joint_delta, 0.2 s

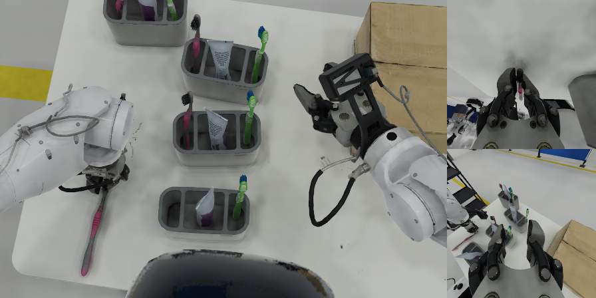R joints 43 -53 -65 -112 27 7 -27, 520 -96 327, 72 60 -35, 62 -79 -7, 42. L joints 19 -60 6 -65 -1 29 -69, 405 242 24, -17 6 -98, -8 -100 -5, 9. Camera 143 -5 1283, 27 3 -96, 11 -99 0

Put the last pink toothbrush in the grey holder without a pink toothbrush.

R500500500500500500500499 L461530497438500528467491
